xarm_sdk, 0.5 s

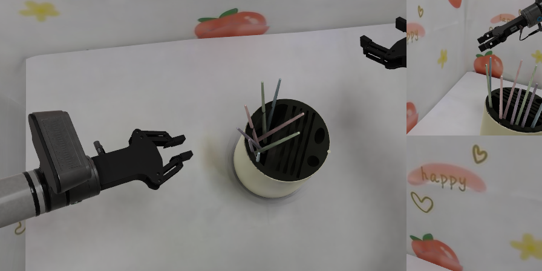R 430 -326 260, 79 21 -58, 27 -96 1, 62. L 316 40 266, 16 -89 -43, -97 -22 10, 20. Camera 183 34 902, 22 -5 -97, -22 -98 0
right.set_servo_cartesian([430.1, -326.4, 259.6, 178.9, -54.8, 16.3])
right.set_gripper_position(850)
left.set_servo_cartesian([316.3, 39.7, 266.5, 167.6, -63.6, -66.0])
left.set_gripper_position(279)

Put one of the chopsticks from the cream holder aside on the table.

left.set_servo_cartesian([272.6, 16.8, 271.2, 180.5, -69.7, -88.6])
left.set_gripper_position(275)
